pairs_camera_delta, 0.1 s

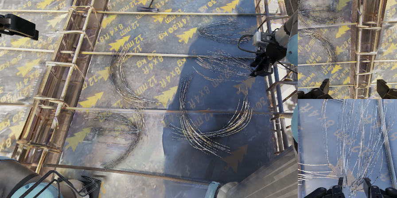R 409 -115 774, -8 40 91, 20 -89 41, 41. L -306 -153 469, 9 -5 99, -99 -11 8, 87. Camera 767, -6 -42 -91

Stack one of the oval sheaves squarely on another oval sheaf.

R: position x=-1 y=-2 z=+2 rotation rx=+0.1 ry=+0.5 rz=+0.9 grip=-40
